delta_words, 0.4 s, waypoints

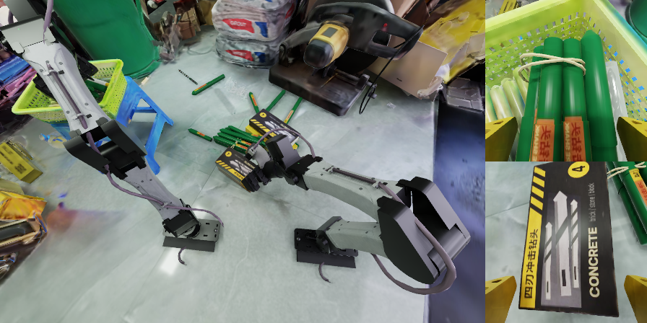R 6 623 291, -62 74 28, 59 20 78, 93. L -530 358 467, -62 72 32, 43 -3 90, 85. Camera 712, -4 88 47, 100 5 0

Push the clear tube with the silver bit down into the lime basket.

R up 3 away 2 cw 1 tipleft 1 open 1 L right 4 down 29 tipnear 5 cw 2 tipright 4 open 1
